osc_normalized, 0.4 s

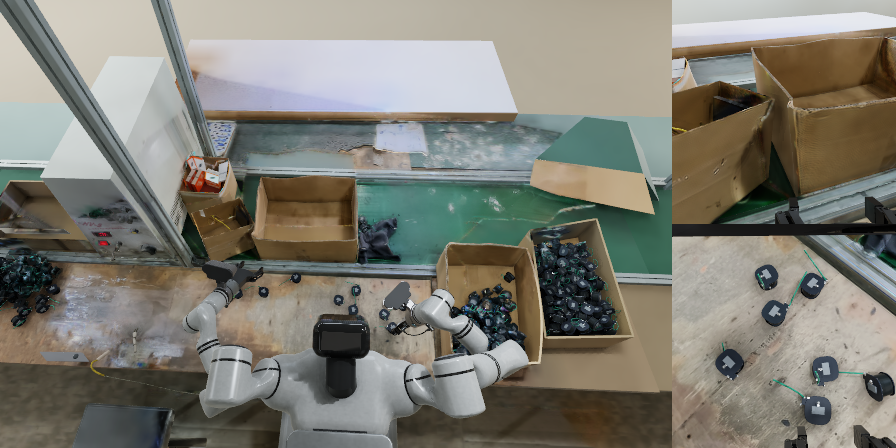R 242 -191 85, 15 15 -98, 71 -70 0, 49. L 421 328 111, 77 -21 -60, -28 -96 -2, 66. Camera -152 6 1323, 53 2 -85, 3 -100 0

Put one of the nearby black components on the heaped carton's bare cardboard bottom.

[0.061, 0.054, -0.270, 0.000, 0.000, 0.000, -0.45, 0.000, 0.000, 0.000, 0.000, 0.000, 0.000, -1.00]
